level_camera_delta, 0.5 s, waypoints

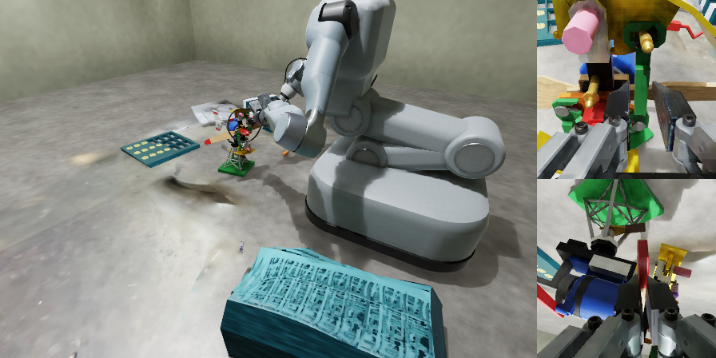R -9 504 1312, -60 76 -23, 53 17 -83, 5. L -88 476 1227, -43 44 79, 84 -12 53, 18. Camera 770, 0 54 84, 100 -1 0

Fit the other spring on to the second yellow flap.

R500500500500500500495 L514490465500495497499
